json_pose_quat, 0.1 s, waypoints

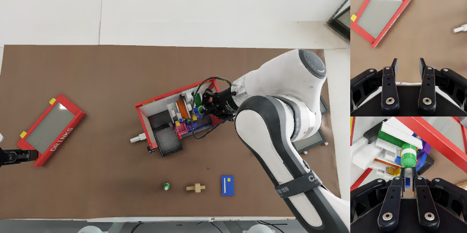R 561 -96 250, -9 43 -90, -59 -75 -30, 13. L 421 419 341, 0 1 -100, 6 -100 0, 41. Camera 451 20 890, 14 -2 -99, 0 -100 2
{"right": {"position": [0.561, -0.096, 0.250], "rotation": [0.195, -0.929, 0.294, 0.113], "gripper": 0.013}, "left": {"position": [0.421, 0.419, 0.341], "rotation": [0.003, -1.000, -0.030, -0.001], "gripper": 0.041}}

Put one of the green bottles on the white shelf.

{"right": {"position": [0.566, -0.094, 0.237], "rotation": [0.198, -0.929, 0.293, 0.111], "gripper": 0.000}, "left": {"rotation": [0.003, -0.999, -0.034, -0.001]}}
